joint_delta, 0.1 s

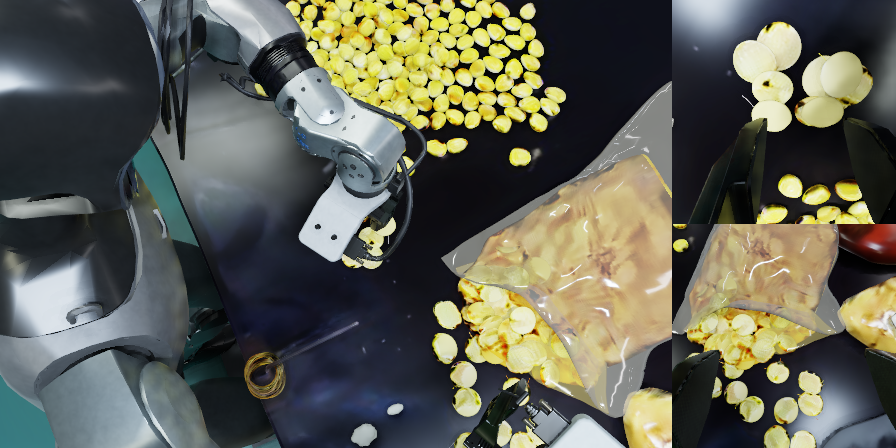R joints -31 -46 -30 -22 -10 77 79, 312 -269 182, 74 32 -59, 40 -92 0, 82. L joints -86 35 -77 -7 11 22 -86, 249 17 63, -3 -1 -100, -54 84 1, 42. Camera 134 -186 704, 12 30 -95, 92 -38 0

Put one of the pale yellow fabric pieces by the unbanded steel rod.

L470505479505478496520499
